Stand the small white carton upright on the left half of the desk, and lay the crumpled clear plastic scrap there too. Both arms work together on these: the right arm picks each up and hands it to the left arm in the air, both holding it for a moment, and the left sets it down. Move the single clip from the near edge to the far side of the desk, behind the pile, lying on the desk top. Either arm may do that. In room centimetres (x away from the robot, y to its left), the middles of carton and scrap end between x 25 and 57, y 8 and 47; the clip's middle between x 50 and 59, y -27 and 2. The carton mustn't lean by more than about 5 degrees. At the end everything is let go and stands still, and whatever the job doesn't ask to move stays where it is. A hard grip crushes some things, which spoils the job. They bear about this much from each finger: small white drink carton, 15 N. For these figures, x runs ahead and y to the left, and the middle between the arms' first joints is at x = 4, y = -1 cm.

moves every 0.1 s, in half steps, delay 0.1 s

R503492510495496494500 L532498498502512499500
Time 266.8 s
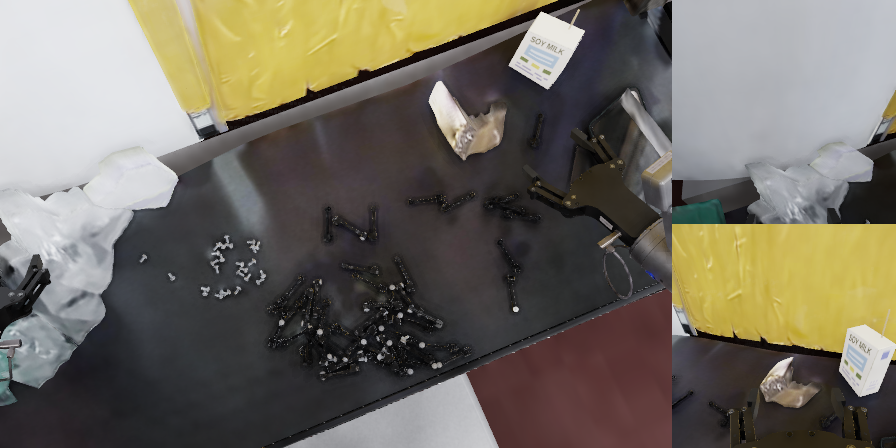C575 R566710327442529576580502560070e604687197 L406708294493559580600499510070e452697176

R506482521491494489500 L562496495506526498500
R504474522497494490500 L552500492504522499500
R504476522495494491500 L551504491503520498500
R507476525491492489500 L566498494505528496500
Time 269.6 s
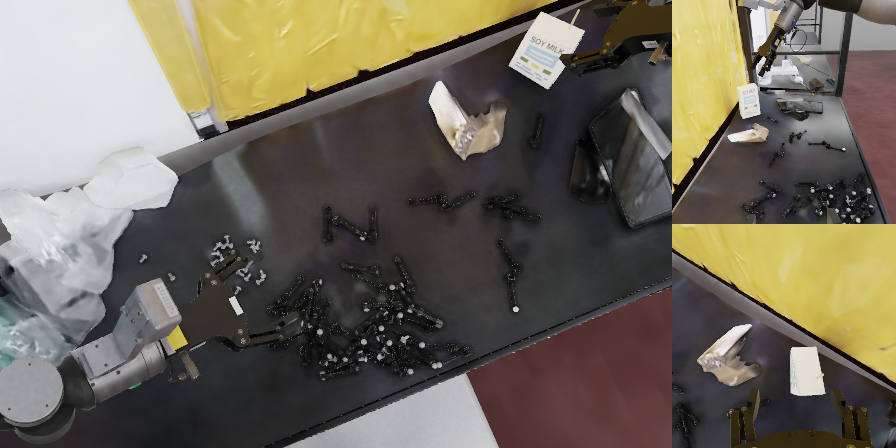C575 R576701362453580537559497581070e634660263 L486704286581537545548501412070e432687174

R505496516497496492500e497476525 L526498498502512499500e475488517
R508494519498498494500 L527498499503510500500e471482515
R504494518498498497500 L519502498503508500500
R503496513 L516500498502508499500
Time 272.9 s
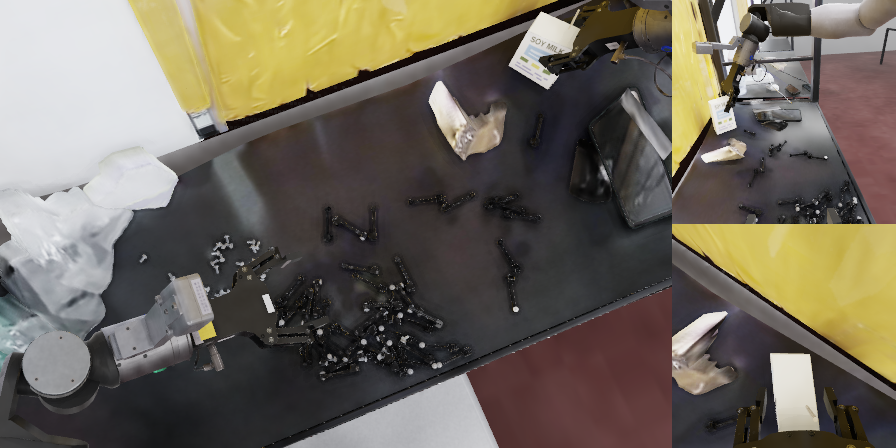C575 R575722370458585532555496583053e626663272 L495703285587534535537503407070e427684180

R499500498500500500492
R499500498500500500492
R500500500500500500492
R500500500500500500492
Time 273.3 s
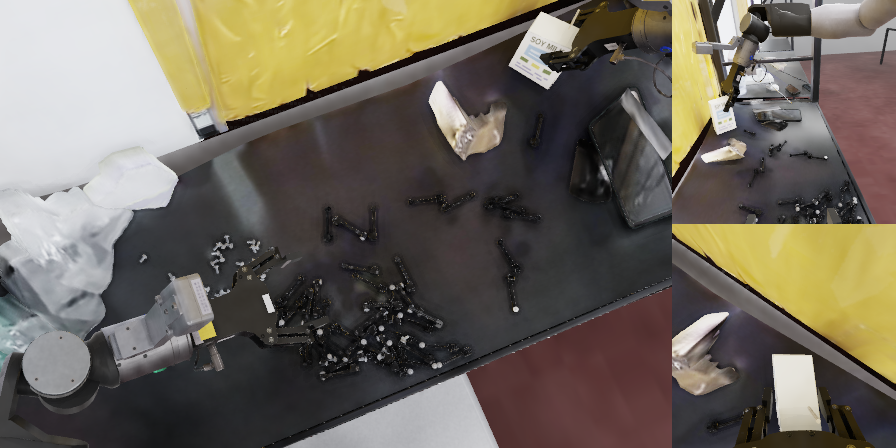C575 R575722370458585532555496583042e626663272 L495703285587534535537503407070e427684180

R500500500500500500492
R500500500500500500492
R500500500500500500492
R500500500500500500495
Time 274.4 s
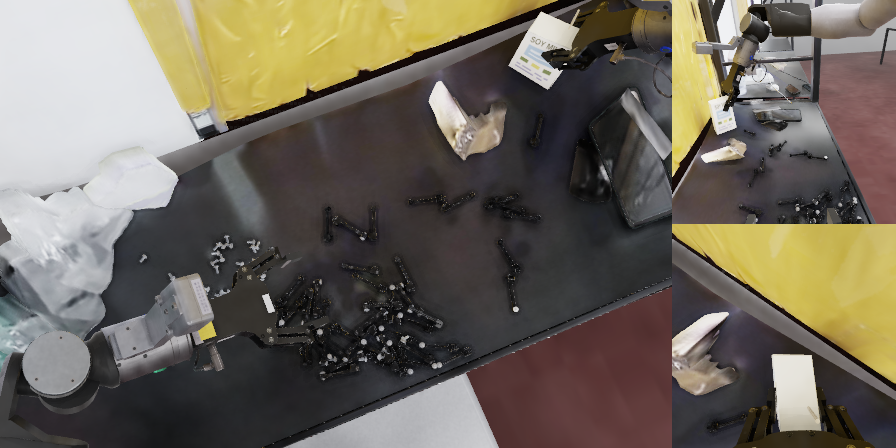C575 R574720368458585531556497583036e627662271 L495703285587534535537503407070e427684180

R472414471503490500500
R460436455503482500500
R455470442500480500500
R457486442500480500500
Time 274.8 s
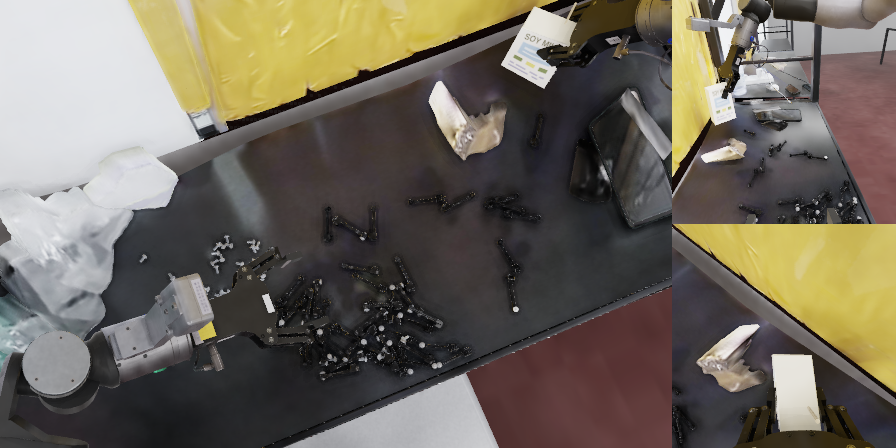C575 R566706360454584528547497588036e630658270 L495703285587534535537503407070e427684180

R459496444499480498500
R459494444499480498500
R456494443500478500500
R456496440500478500500
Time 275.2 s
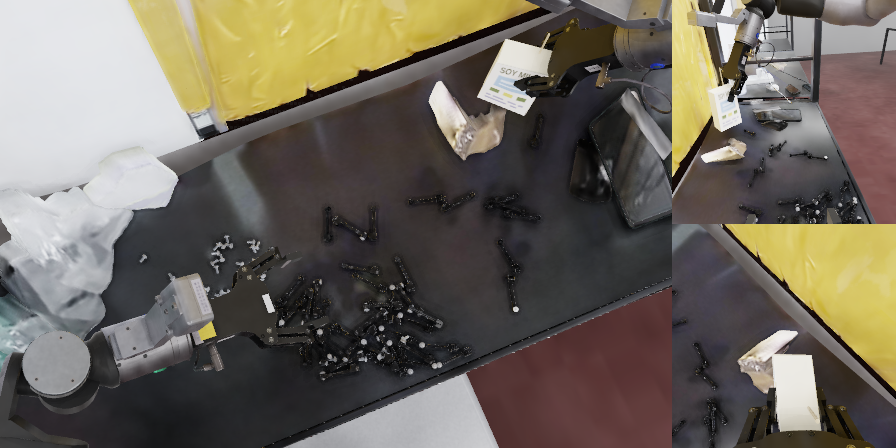C575 R557705349451585521534497594036e632657268 L495703285587534535537503407070e427684180

R456496440500480500500
R455496442500480500500
R455496442500478500500
R456496440500478500500
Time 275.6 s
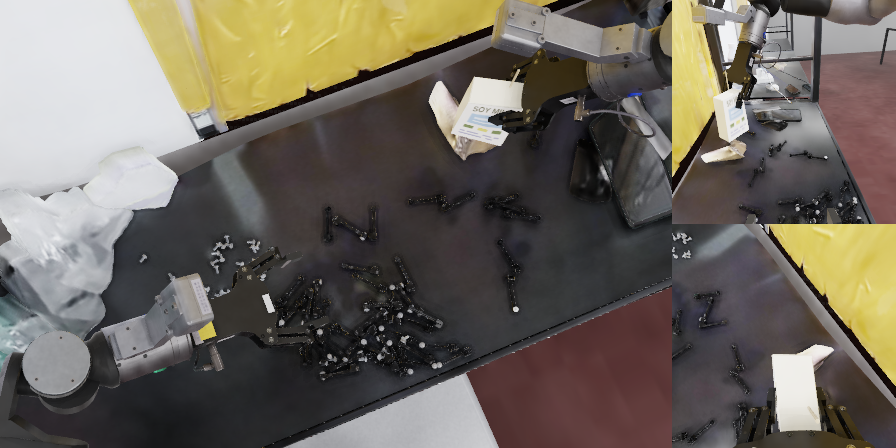C575 R548704337448584513520497598036e633656267 L495703285587534535537503407070e427684180

R457496442502478499500
R456496443500478497500
R453494443500480500500
R451492444501480502500e494496512
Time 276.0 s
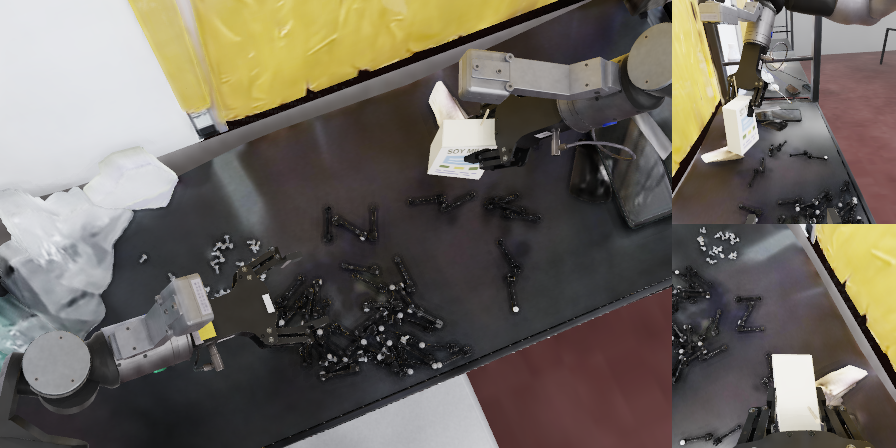C575 R539704326447585506505497600036e632656268 L495703285587534535537503407070e427684180

R453494443500478500500e494494515
R456492443502478499500
R454492444500478500500
R452494441500478500500
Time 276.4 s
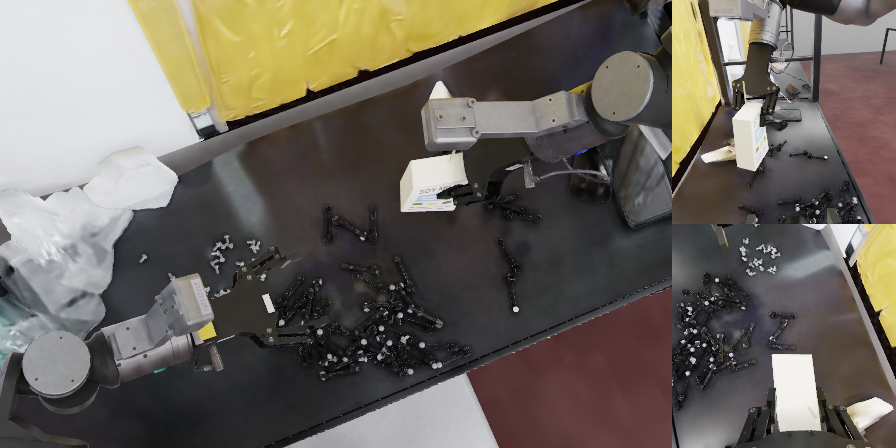C575 R530703314447585497490497599036e630657271 L495703285587534535537503407070e427684180

R451492444501480502500
R450490442501478502500
R455494446500480500500e480496526
R470494465500488500500e489488521
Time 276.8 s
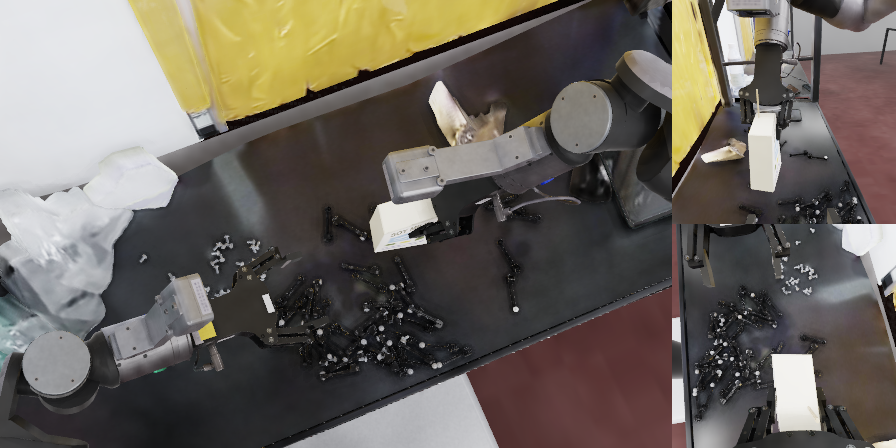C575 R520702302448585489476497597036e626660275 L495703285587534535537503407070e427684180

R479494476502490499500
R479494476501490502500
R476496473501490502500
R483498478500492500500e491490515
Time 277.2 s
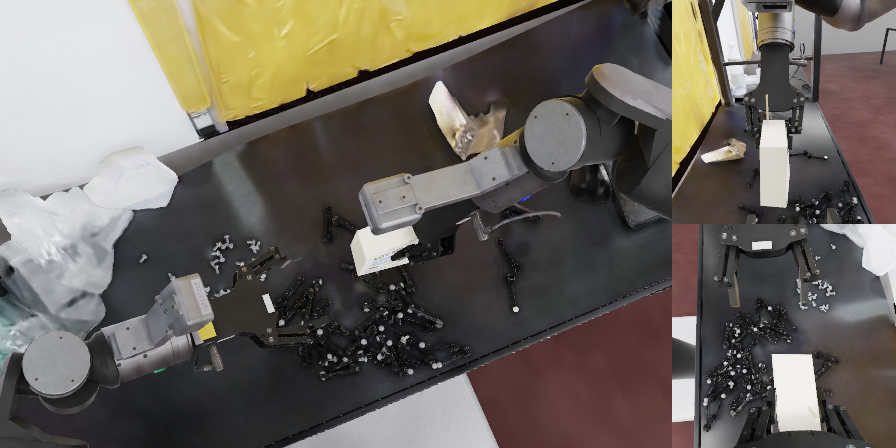C575 R516701297449585487470496595036e624659278 L495703285587534535537503407070e427684180

R484498479500492500500e494484515
R491496489502494499500
R491496489
R490498487500496500500
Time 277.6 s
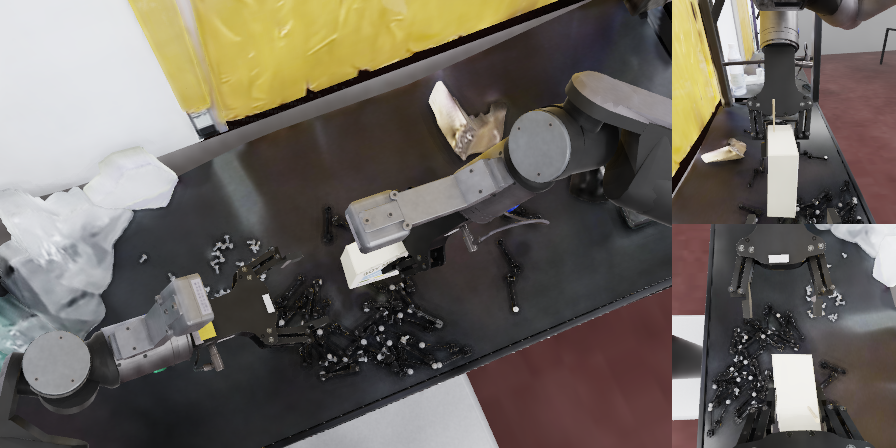C575 R513701294449585485467497594036e622658280 L495703285587534535537503407070e427684180

R490498487500494500500
R491498489500494500500e496486511
R494498492e501484507
hold
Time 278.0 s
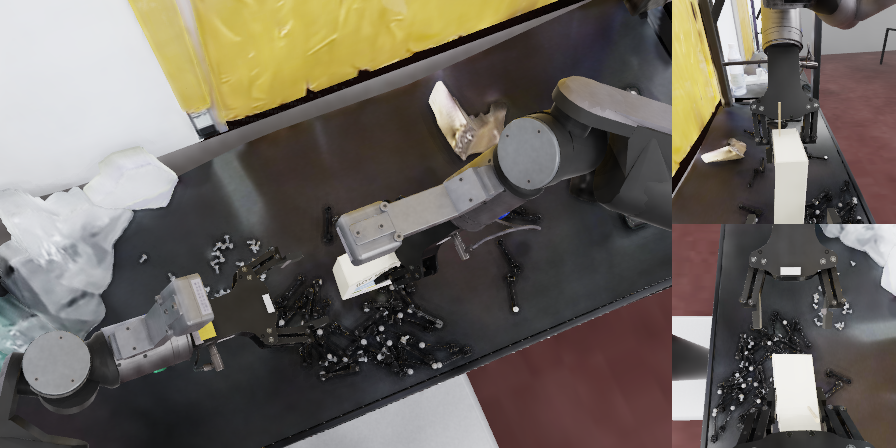C575 R512701292450585483463497593036e621657281 L495703285587534535537503407070e427684180

hold
hold
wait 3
L526510510500500500495
L545518518500500500495
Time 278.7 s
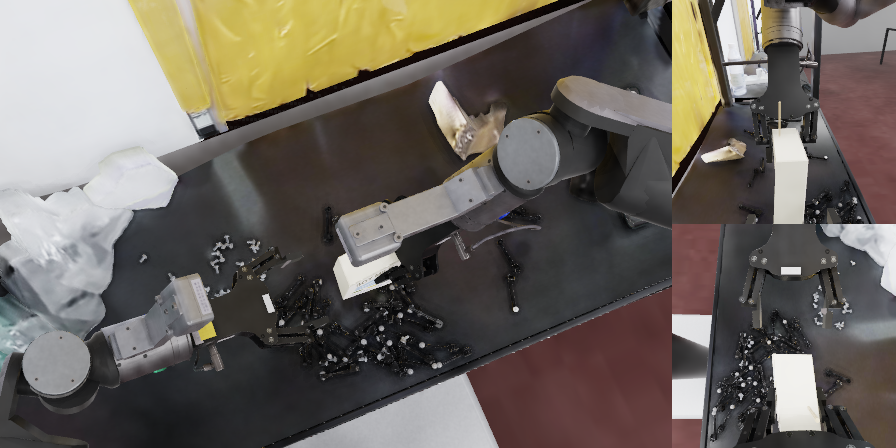C575 R512701292450585483463497593036e621656282 L496704286587534536537504407069e428685181

L549516518500500500494
L537512515
L530508512
L523508510
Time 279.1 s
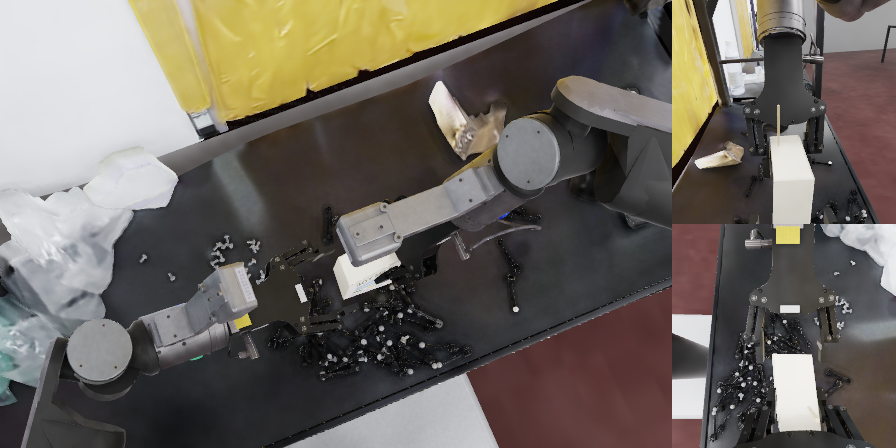C575 R512701292450585483463497593036e621656282 L505707289587535536537504407064e431688185

L519506508e500502513
L515506506e499500511
L512506506
L512506506
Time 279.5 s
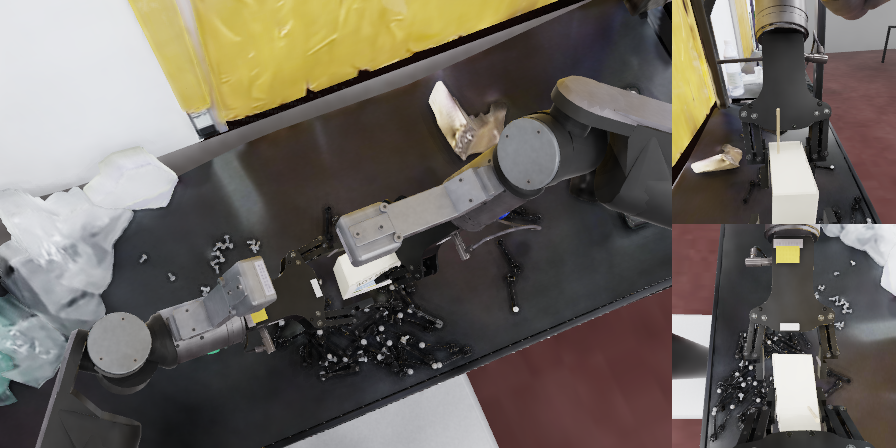C575 R512701292450585483463497593036e621656282 L508708290587534536537504407064e432689187

L512504506
L512504506
L508504504
L502502503500500500495
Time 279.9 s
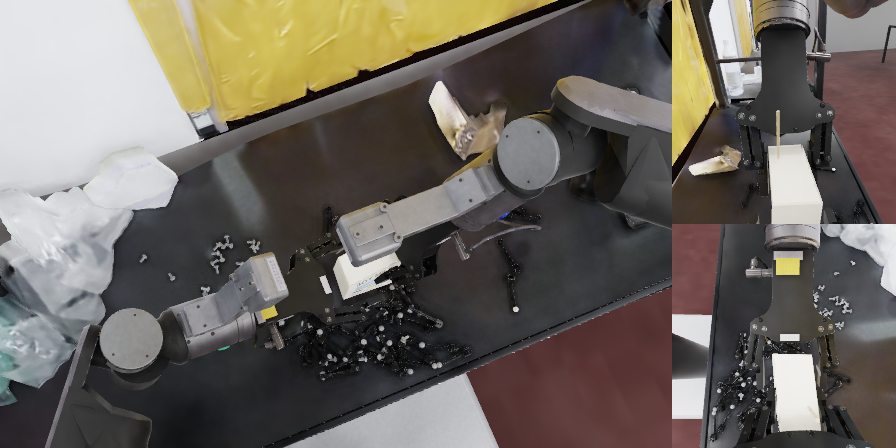C575 R512701292450585483463497593036e621656282 L510709291587534536537504407064e433690188

L498502501500500500495
L500500500500500500492
L500500500500500500492
L500500500500500500492
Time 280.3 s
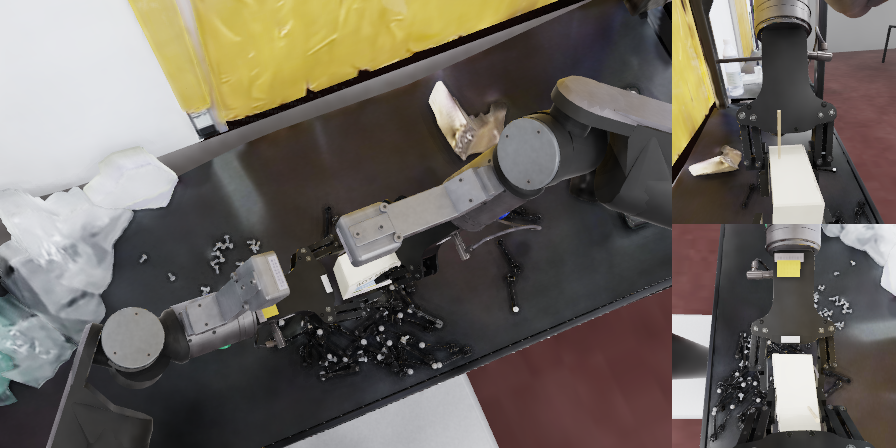C575 R512701292450585483463497593036e621656282 L510709291587534536537504407054e433690188

L500500500500500500492
L500500500500500500492
L500500500500500500492
L500500500500500500492
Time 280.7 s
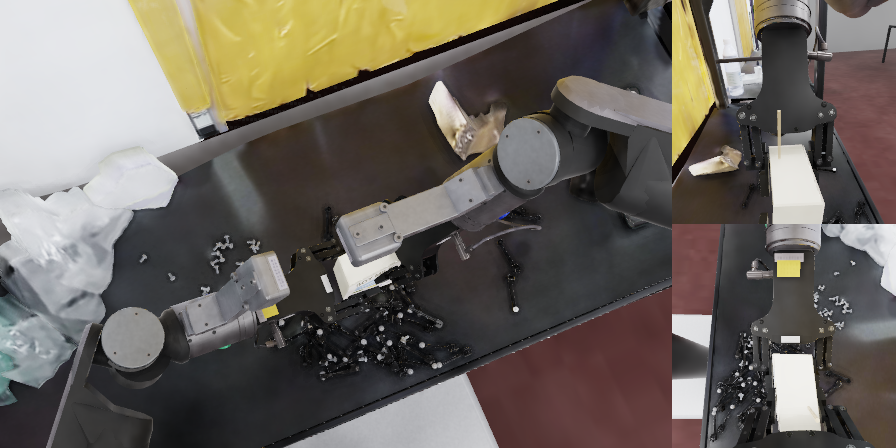C575 R512701292450585483463497593036e621656282 L510709291587534536537504407043e433690188

L500500500500500500492
L500500500500500500492
L500500500500500500492
L500500500500500500495
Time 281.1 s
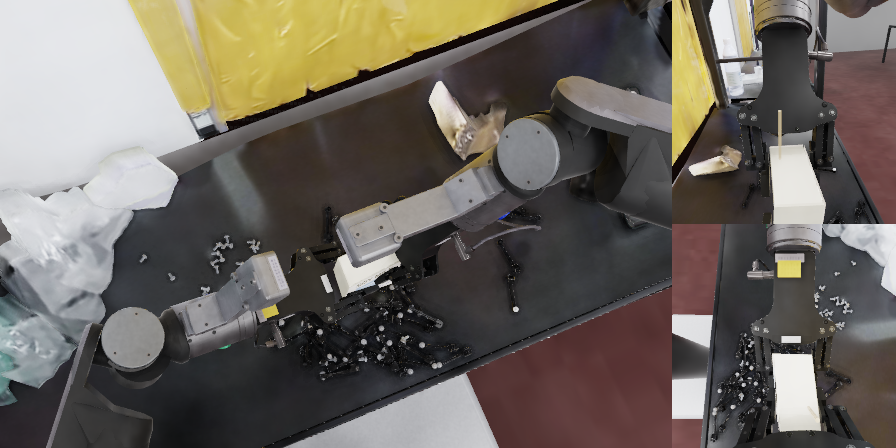C575 R512701292450585483463497593036e621656282 L510709291587534536537504407039e433690188

L500500500500500500495
L500500500500500500506
hold
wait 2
R500500503500500500534
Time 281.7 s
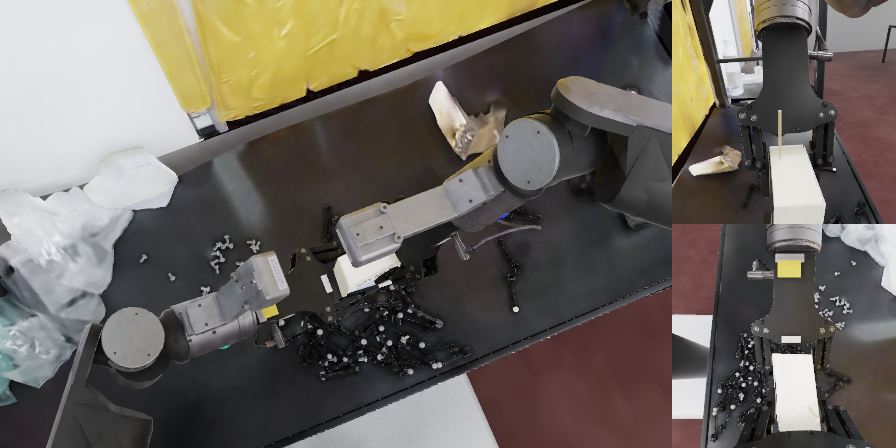C575 R512701292450585483463497593036e621656282 L510709291587534536537504407039e433690188

R500500503500500500534
R500500500500500500524
R499500498500500500506
R499502498
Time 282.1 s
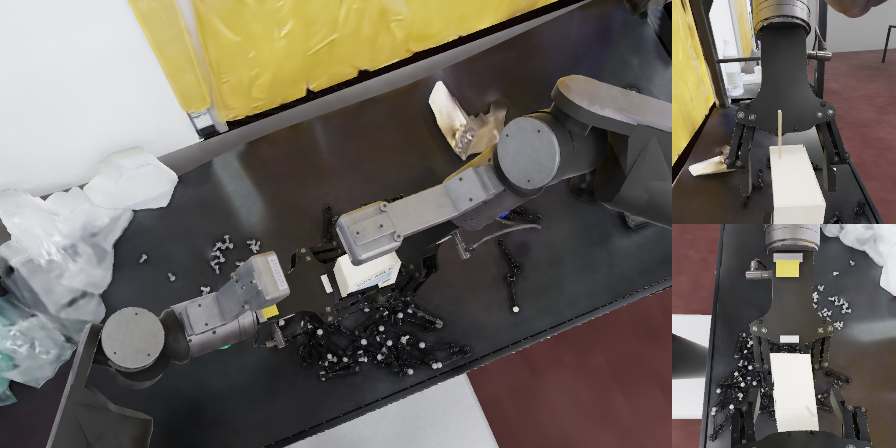C575 R512701292450585483463497593070e622655281 L510709291587534536537504407039e433690188

R500502500
hold
R522484508
R545466518
R556460530
R552484543502504496500 L471504495500488500500
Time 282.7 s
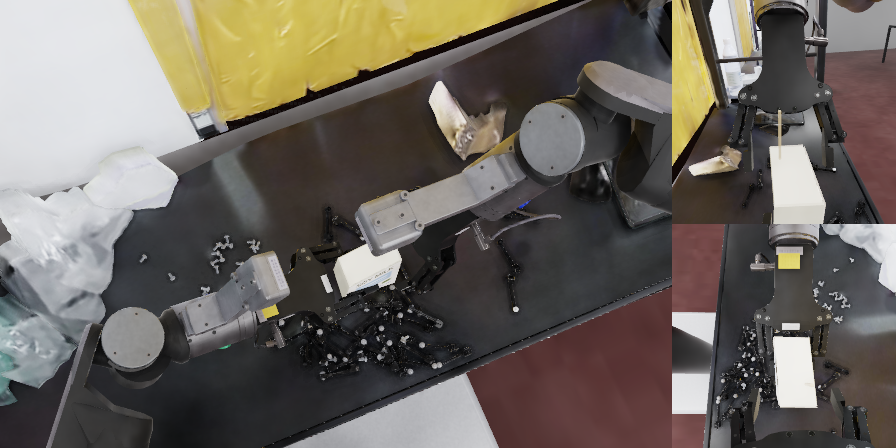C575 R519696294450585482463497593070e625652280 L510709291587534536537504407039e432689186

R546508556502506493500 L442510487500478500500
R539516553502508493500 L435514482497476500500
R535524551501508494500e507478499 L441512483497478500500
R533532555499506493500e502480503 L442510484500478500500
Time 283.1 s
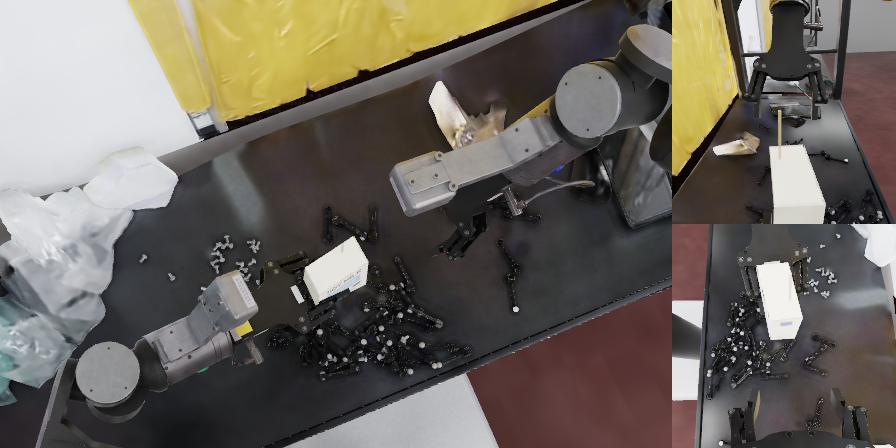C575 R526699304453587485466497594070e628648278 L498710289580534549551503414039e431686177

R535534561501508492500 L439512484500476500500
R524520540501506494500 L459510486500484500500
R521522537501504494500 L459510486498484501500
R525528549502504493500 L447508488500480500500
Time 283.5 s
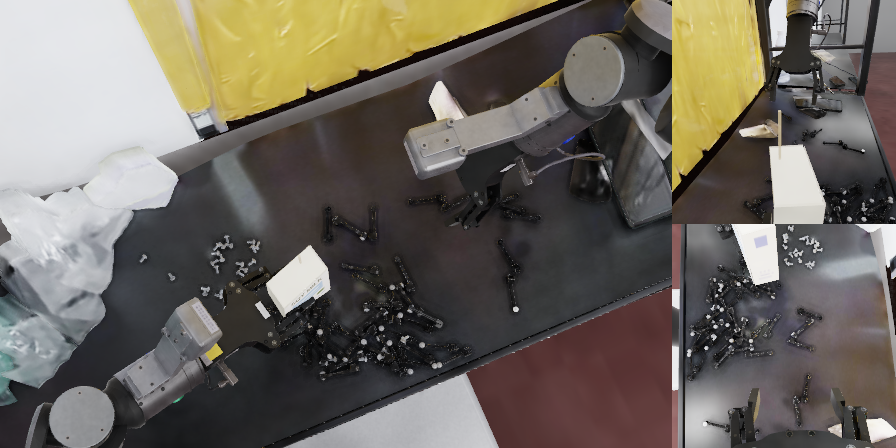C575 R532704314457589488469498595070e628647279 L488712287572534560563504422039e431682167

R530534555501506492500 L439512484499478498500
R520522535499504496500 L460510488497484500500
R518522536499506496500e493488511 L460510488498484501500e514490466
R525530549501506494500e489488516 L448508485500480500500e518486458
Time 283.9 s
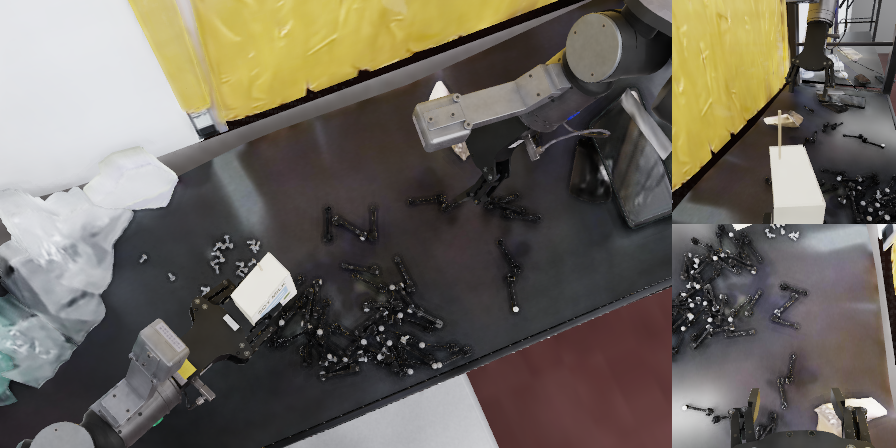C575 R537710323460591489473499596070e626647281 L478714285564534569572504431039e432679159

R532532561501506492500 L439512484500476500500
R521520540501504494500 L460508488500484500500
R518522536501504494500 L460508488499484498500
R525530549501506494500 L447506488499480498500
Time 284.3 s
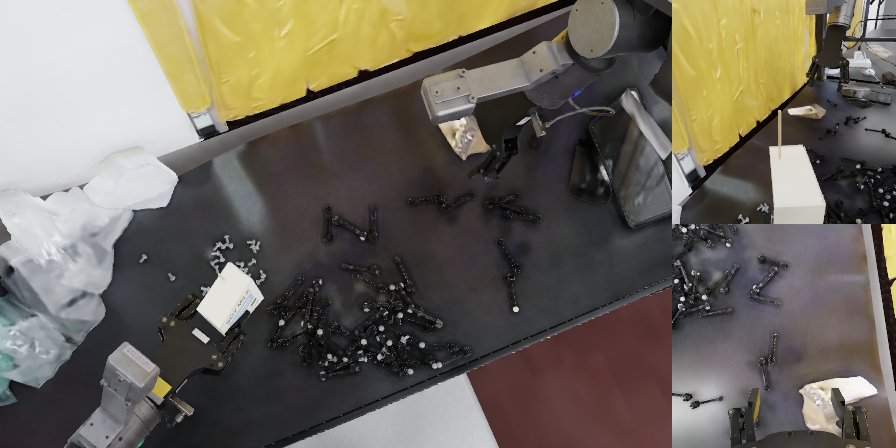C575 R542716333464593492476499597070e624647283 L468715283554534577581504441039e435676152

R530534555499508493500 L439510484500476500500
R520522535501504494500e487490515 L460508488500484500500
R518522536502504496500e485488517 L462510487499486498500
R528526552502506493500 L447508488500480500500
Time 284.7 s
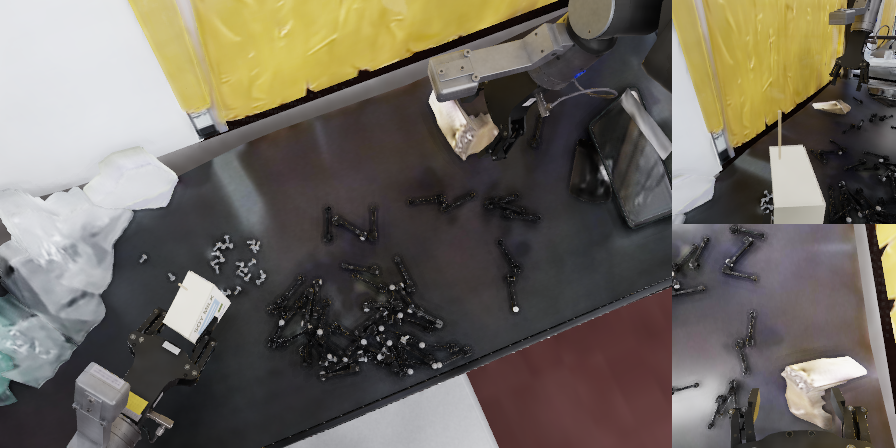C575 R547721341468594493479500598070e620647286 L459716281544534583588503452039e438674147

R534534560501508492500 L438512485498476501500
R518522536 L461508489500484500500
R505508514 L465520491500488500500e523506490
L456534489500484500500
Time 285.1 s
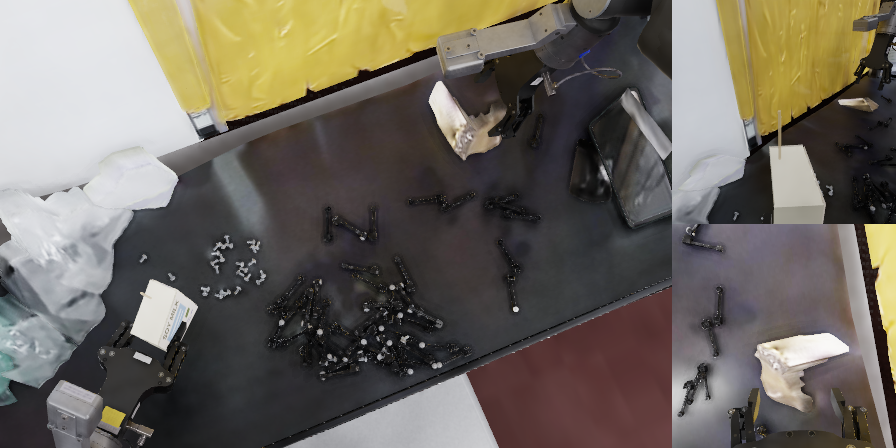C575 R552726349471596495483500598070e617647289 L449719279533534588593504464039e442673144

Re499482506 L466546489499488498500
Re499480506 L484554492
R505496504 L494542499
L498528501
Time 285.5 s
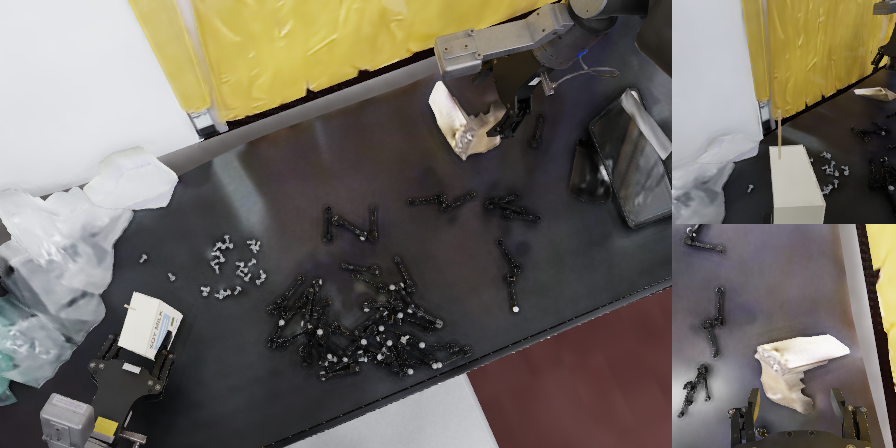C575 R551726349471596495482500598070e617646289 L445729277529535589595503469039e444676144

L500512503
L500504500
L500500500500500500533
Re498486504 L500500500500500500533
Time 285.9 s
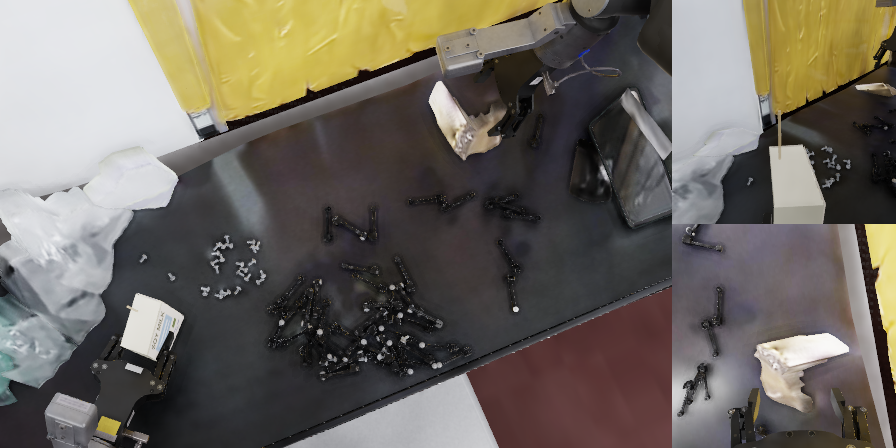C575 R552726349471596495483500598070e617645289 L445730277529534589595503469048e445677145

Re498488504 L500500500500500500522
L500500500500500500505
hold
hold
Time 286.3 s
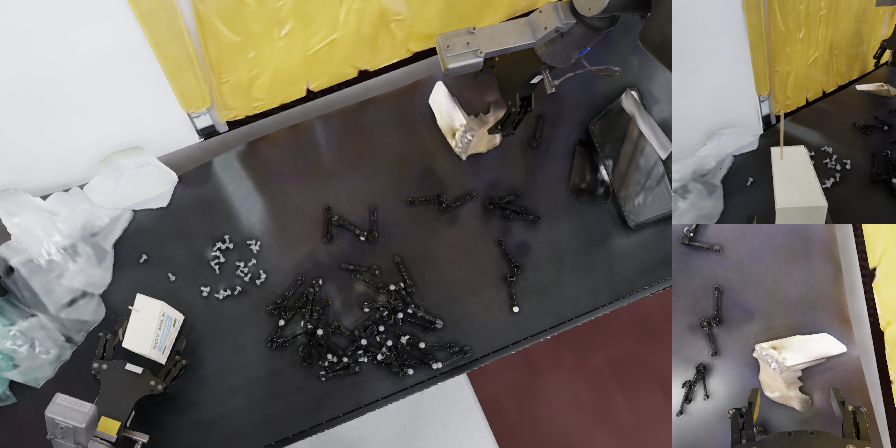C575 R552726349471596495483500598070e617644290 L445730277529534589595503469070e445677145

hold
hold
hold
L494494479
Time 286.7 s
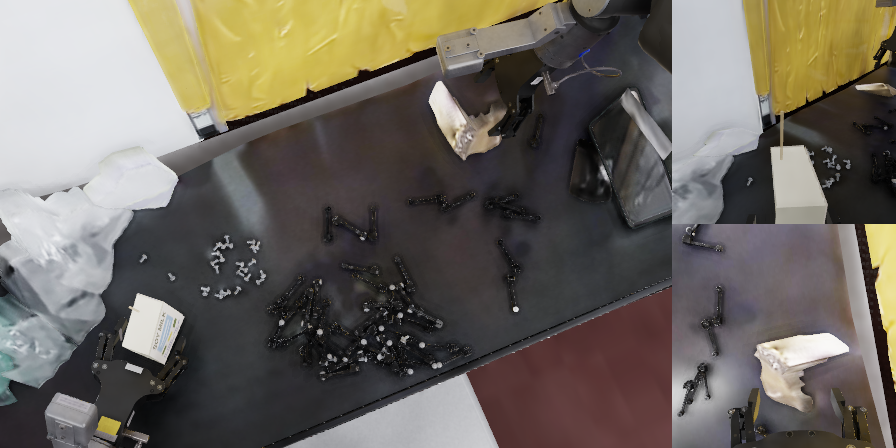C575 R552726349471596495483500598070e617644290 L445730277529534589595503469070e445676144

L488488461
L485492458
L492496476
L494496479
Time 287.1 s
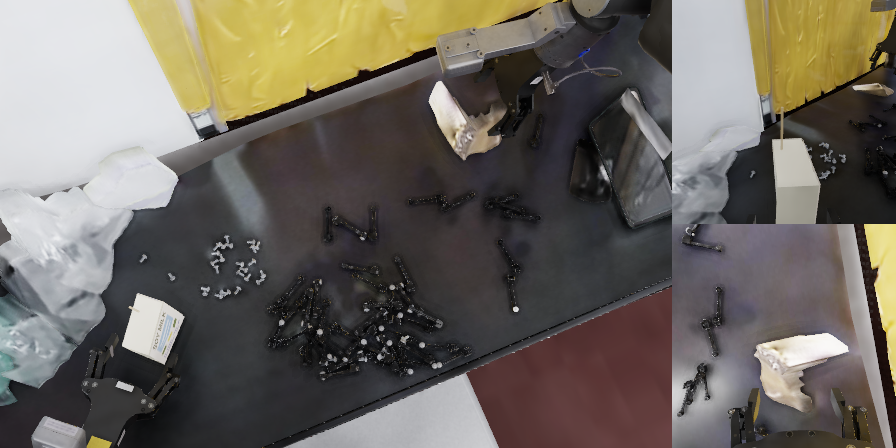C575 R552726349471596495483500598070e617643290 L442728271528534589595503469070e445672141

Re498486504 L494494479
Re496484505 L494496479
R502498503 L495496484
L495496484
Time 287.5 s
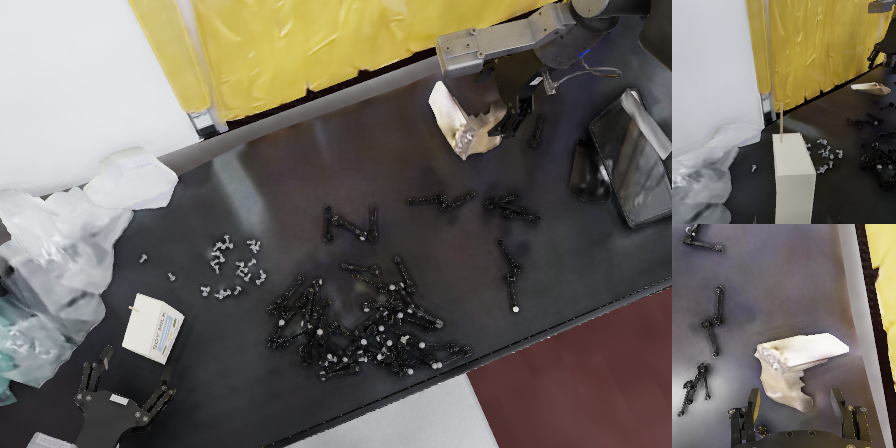C575 R551726349471596495483500598070e617642290 L441727267529534589595503469070e446670139

L496498485
L496498485
L495496486
L495498491
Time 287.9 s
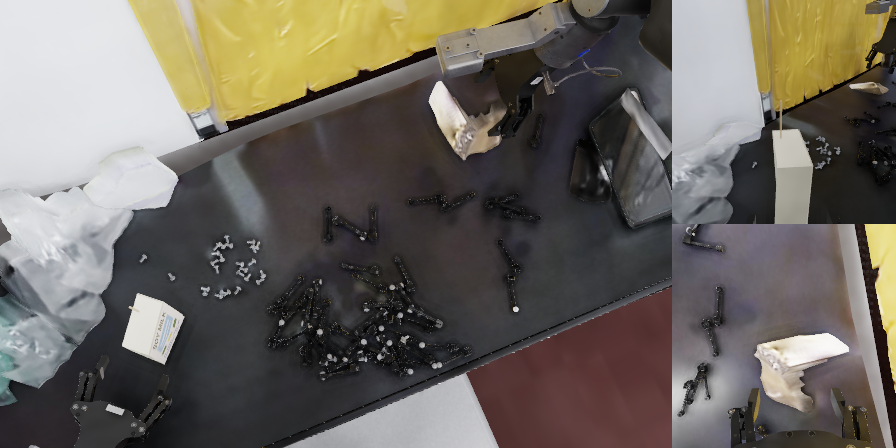C575 R552726349471596495483500598070e617642290 L440726265529534589595503469070e446668137

Re498486504 L499500496
Re498488504
R502500503
hold
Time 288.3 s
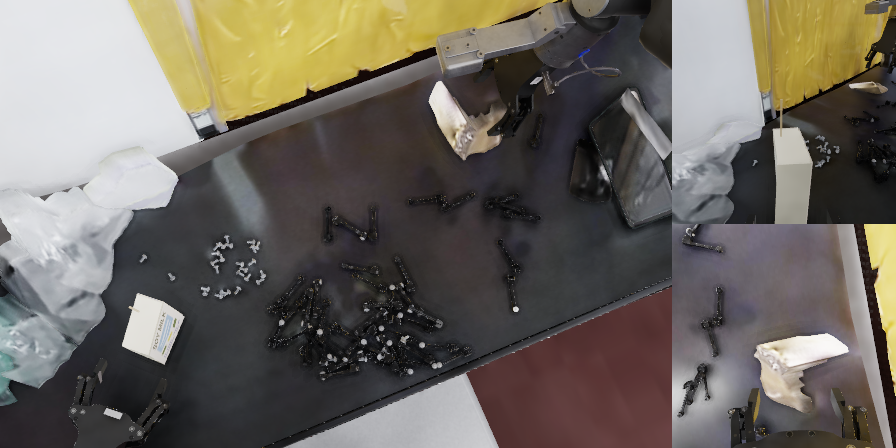C575 R551725350471596495483500598070e617640291 L440726264529534589595503469070e446667137

hold
hold
hold
hold
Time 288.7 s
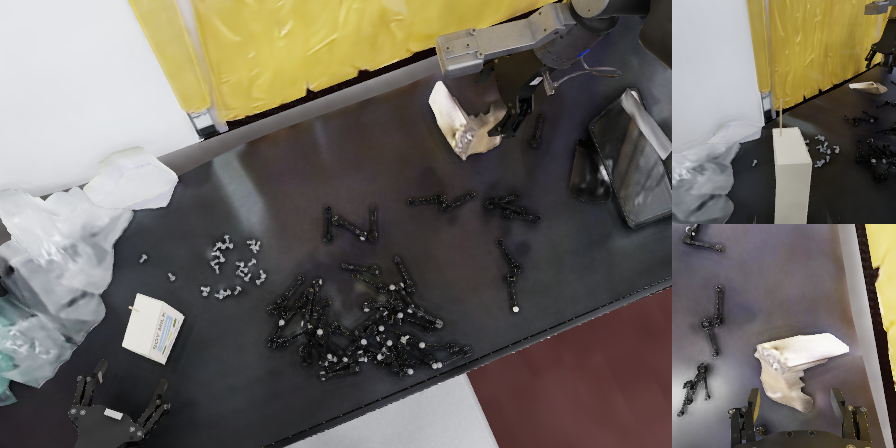C575 R552726349471596495482500598070e616640291 L440726264529534589595503468070e446667137

hold
R488522497
R478540497
R477546490
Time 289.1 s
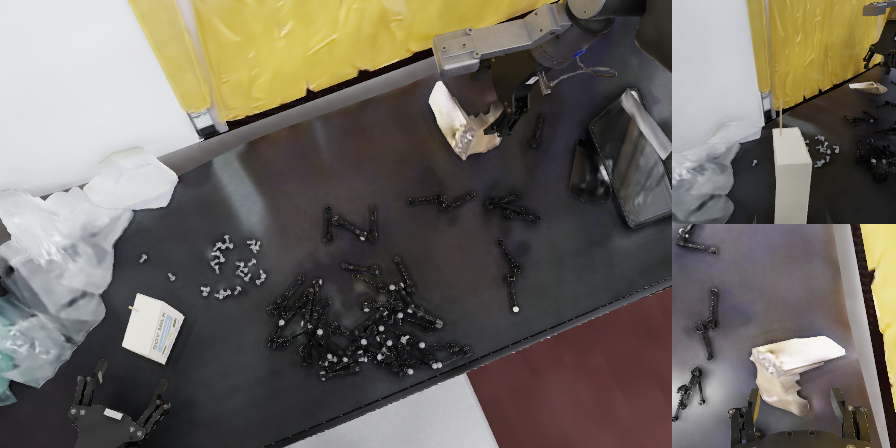C575 R549729350471596496483499598070e615641291 L440726264529534589595503468070e446667137

R484536492
R492532493
R496528495
R499524496
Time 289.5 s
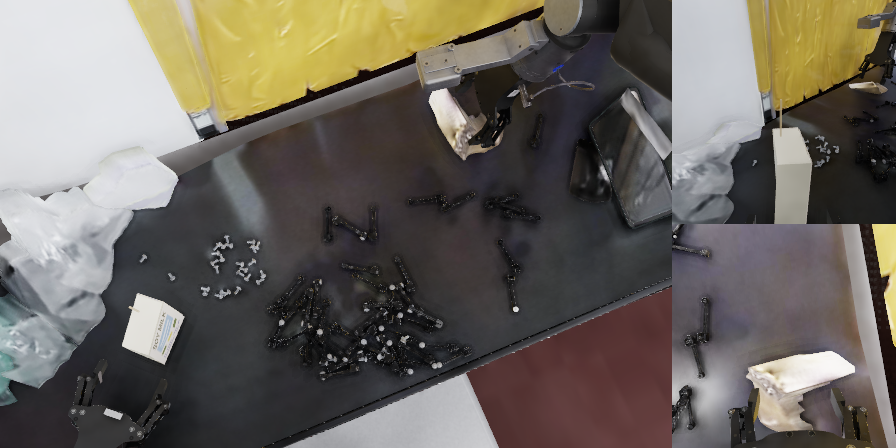C575 R547735349471596495483500598070e613644293 L440726264529534589595503468070e446667137

R499518496
R499516496
R500516497
R500518497
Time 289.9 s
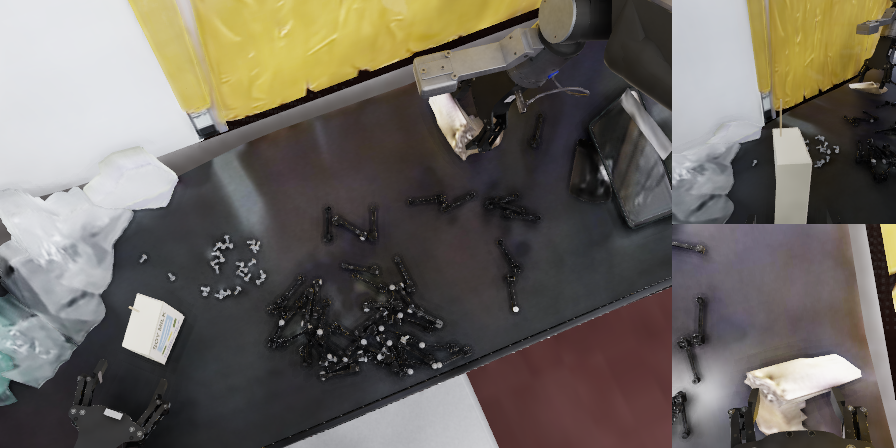C575 R546738349471596495482500598070e612645293 L440726264529534589595503468070e446667137

R502518496
R502514496
R500508497499500498460
R500504497500500500460
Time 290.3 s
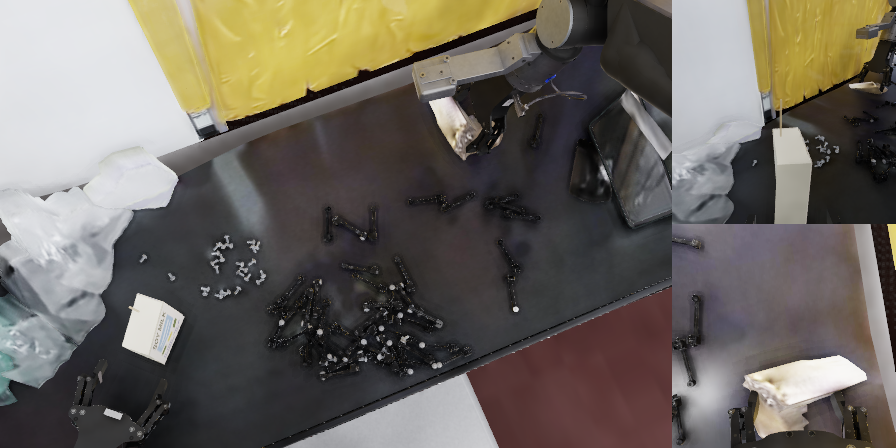C575 R546740349471596495483500598060e611646293 L440726264529534589595503468070e446667137

R502502499500500500460
R503502498500500500460
R503502498499500498460
R503502498
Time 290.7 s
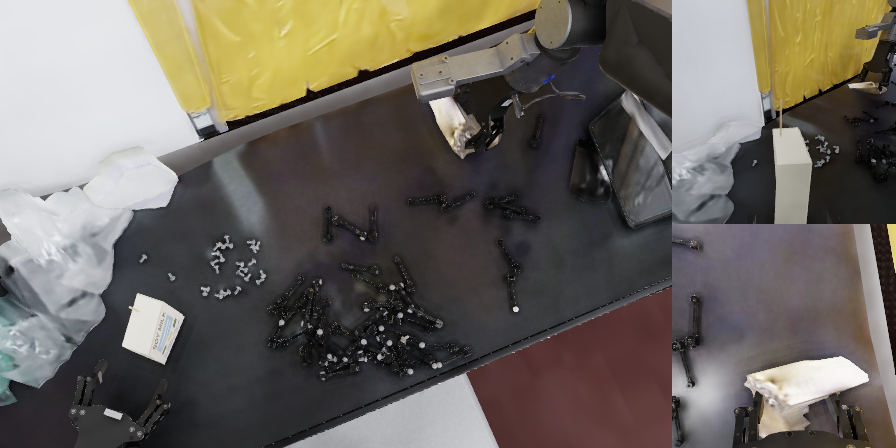C575 R546741349471596495482500598060e611646293 L440726264529534589595503468070e446667137

hold
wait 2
R499482496 L515488496509510511500
R498464491 L527476492516518521500
R497452492 L533476490517522522500
